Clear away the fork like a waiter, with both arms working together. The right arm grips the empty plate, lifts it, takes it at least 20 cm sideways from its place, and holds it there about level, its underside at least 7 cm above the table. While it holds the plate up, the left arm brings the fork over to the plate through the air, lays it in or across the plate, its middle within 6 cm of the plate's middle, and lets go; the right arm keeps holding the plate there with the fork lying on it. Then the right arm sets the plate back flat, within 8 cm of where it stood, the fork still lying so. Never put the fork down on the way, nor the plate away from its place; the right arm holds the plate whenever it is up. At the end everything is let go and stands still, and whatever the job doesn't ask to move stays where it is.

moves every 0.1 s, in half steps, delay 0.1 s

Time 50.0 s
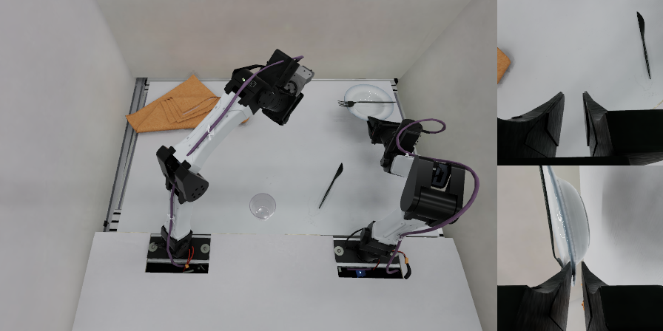C562 R608704405509535593496594466011 L523666379546577544570499429026

R563548527509512497491 L499506502
R550552521509508497491 L499506502
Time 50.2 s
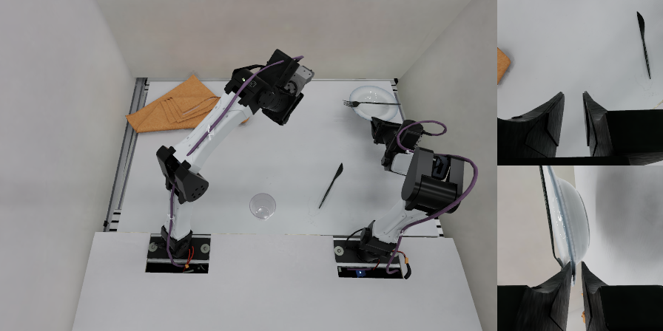C562 R614709407514536592494593465011 L523666379546577544570499429026

R534544518512504496491 L499506502
R522528516515500494491 L499506502
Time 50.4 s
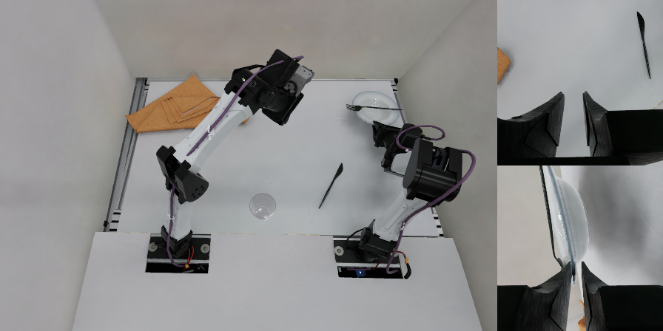C562 R618717408516538591492593463011 L523666379546577544570499429026

R514508515515498494491 L501506503
R510500514515498494491 L499506502
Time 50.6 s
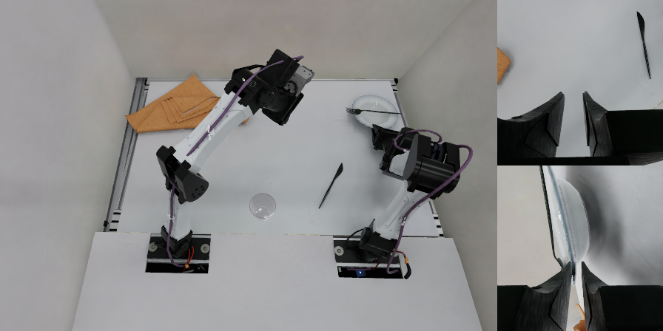C562 R619722409517538591491593463011 L523666379546577544570499429026

R507494511515498494491 L499506502
R504500508512496496491 L499506502
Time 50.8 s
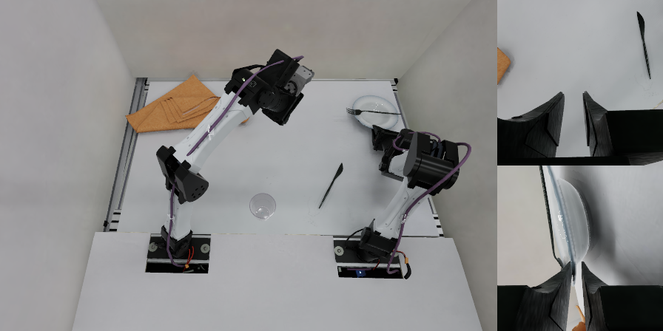C562 R620723410517536592492593465011 L523666379546577544570499429026

R501506503509496497491 L499506502
R501506503508496496491 L499506502
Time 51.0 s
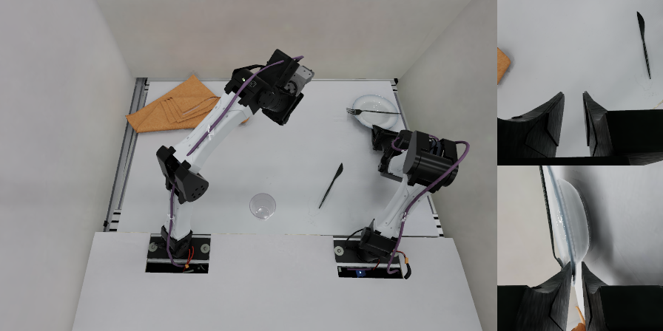C562 R620724410518534592493594467011 L523666379546577544570499429026

R500506500 L499506502
R499510497 L499506502
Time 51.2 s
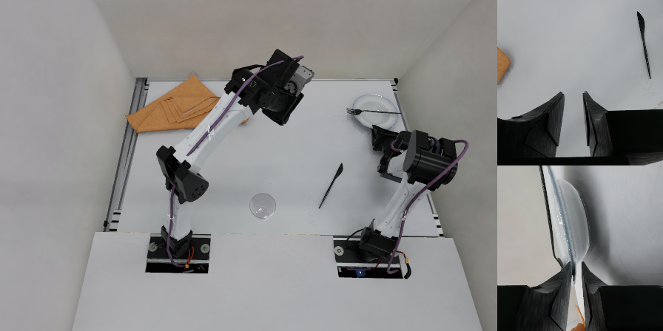C562 R620725411517532593493595469011 L523666379546577544570499429026

R499514496 L502506501
R499516496 L502506501
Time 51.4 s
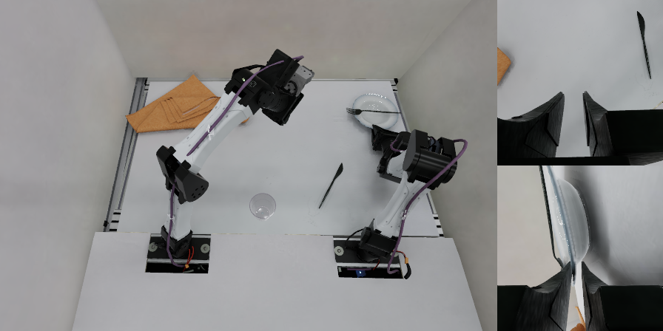C562 R620725411517531594494595470011 L523666379546577544570499429026

R497516495 L502506501
R498514493 L502506501
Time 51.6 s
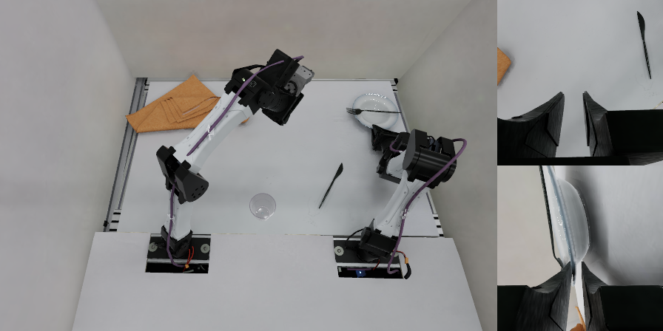C562 R621725411517530594494596471011 L523666379546577544570499429026

R497514491 L502506501
R497514491 L502506501
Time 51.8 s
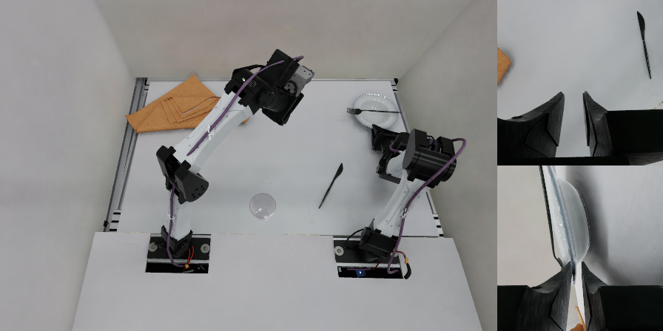C562 R621725412518529594495596471011 L523666379546577544570499429026

R497514491 L500506500
R497514491 L500506500
R497514491 L502506501
R497514491 L500506500
R497514491 L500506500
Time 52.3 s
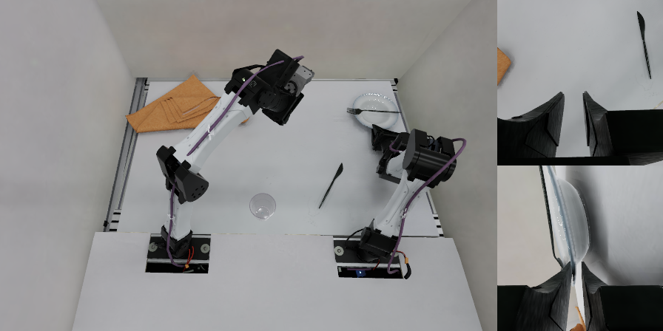C562 R621725412517529594495596471011 L523666379546577544570499429026

R496514492 L500506500
R496514492 L500504500
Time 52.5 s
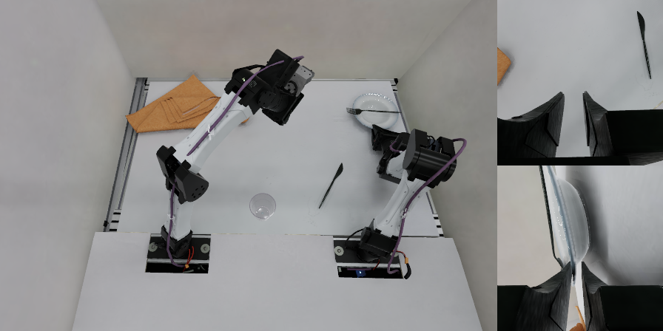C562 R621725411517529594495596472011 L523666379546577544570499429026

R496512492 L500506500
R496512492 L500506500
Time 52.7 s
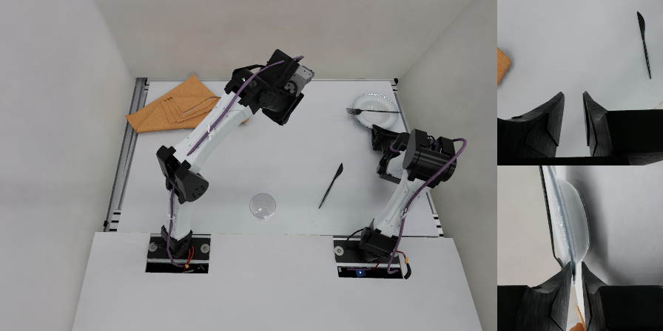C562 R621725411517529594495596472011 L523666380546577544570499429026

R496512492 L500506500
R496512492 L500506500
R496514492 L500506500
R496512492 L501506498
R496512492 L501506498
R496512492 L501504498
R496512492 L500506500
R496512492 L500506500
R496512492 L500504500
R498512493
R497512495
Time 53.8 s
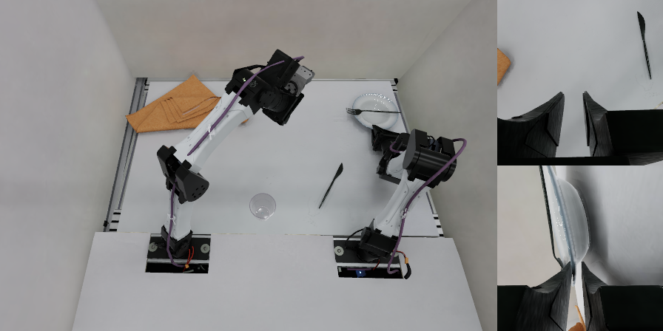C562 R621725411517529594495596472011 L523666380546577544570499429026

R497512495
R499512496
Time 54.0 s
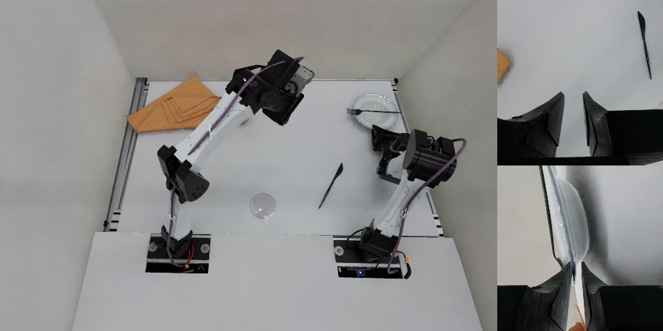C562 R620725411517529594495596472011 L523666380546578544570499429026

R499512496495500503526
R499512497495500503526
R499512497495502503523
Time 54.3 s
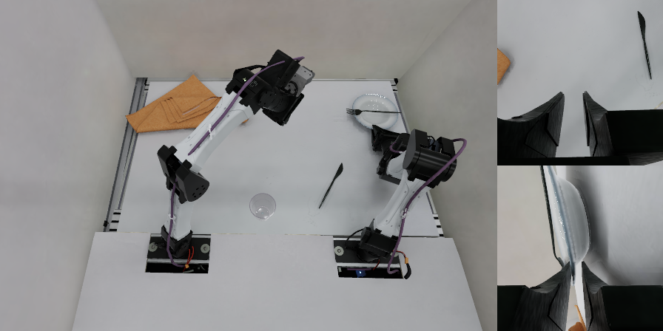C562 R620725411516528595495596472022 L523667380546578544570499429026

R499516496492502504500
R499518496492502504500
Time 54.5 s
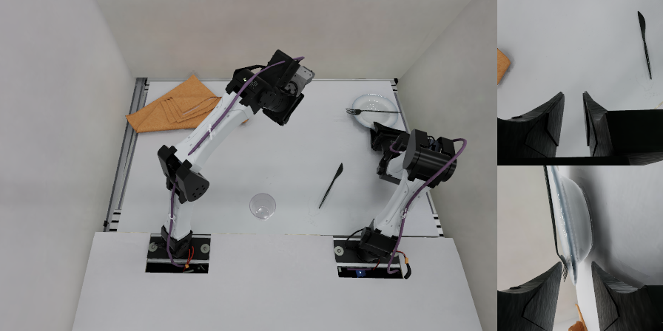C562 R620724411516527595496596473035 L523667380546578544570499429026

R500520494491502503500
R500518494491502503500
R498518487491502503500
R498516480491502503500
R496506463492502504500
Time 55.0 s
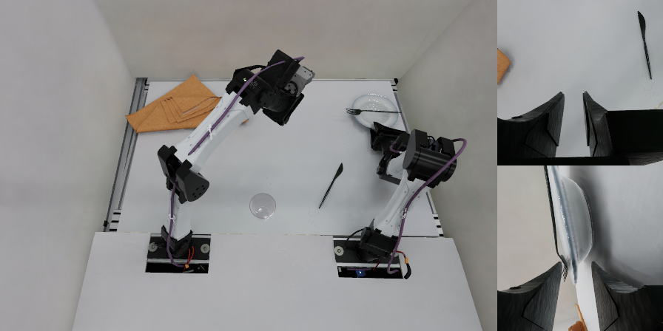C562 R620725411516528595496596473035 L523667380545578544570499429026

R493490451493502502500
R495466446
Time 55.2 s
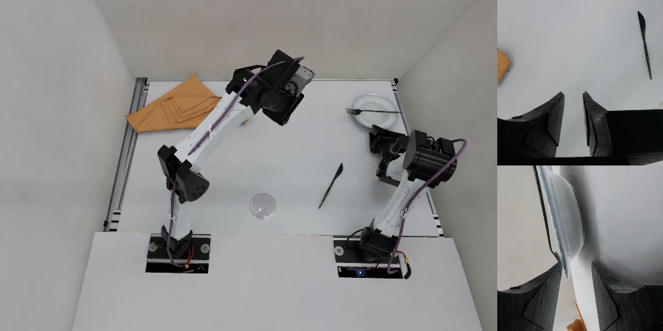C562 R619727408516530594494595471035 L523667380546578544570499429026

R494452448
R495450458
